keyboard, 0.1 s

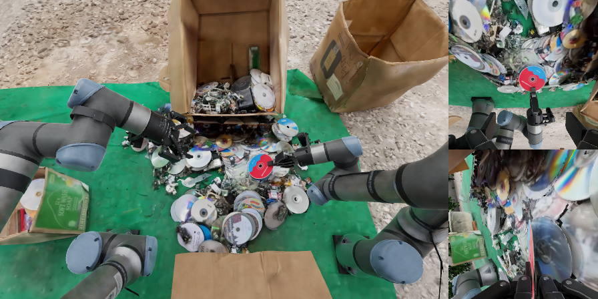R 187 790 276, -85 53 -3, 53 84 -11, 7. L -108 563 262, 67 74 -5, 6 1 100, 87. Camera 895, -1 92 40, 100 2 0

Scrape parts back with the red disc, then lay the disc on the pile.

R> f1 z41
